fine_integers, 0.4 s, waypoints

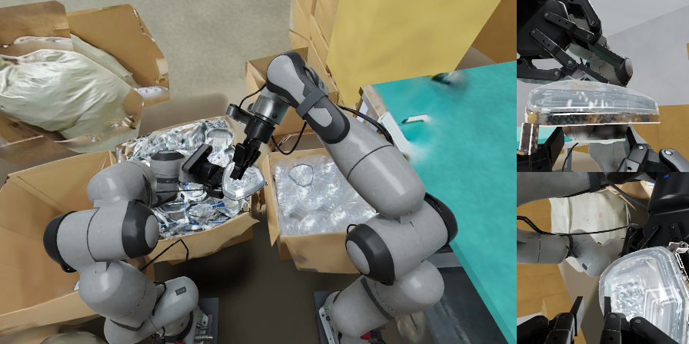R 313 51 894, -66 50 -57, 46 -33 -82, 25. L 324 43 818, -54 -76 36, -82 57 -1, 67. Camera -107 -7 1551, 54 0 -84, -5 -100 -3
31251,5058,89369,-19773,-10026,5068,2544,32360,4276,81816,5701,-11130,8436,6732

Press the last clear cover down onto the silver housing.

30334,-1949,92630,-20360,-8984,4596,2675,32262,4343,81502,5849,-11186,8355,2734
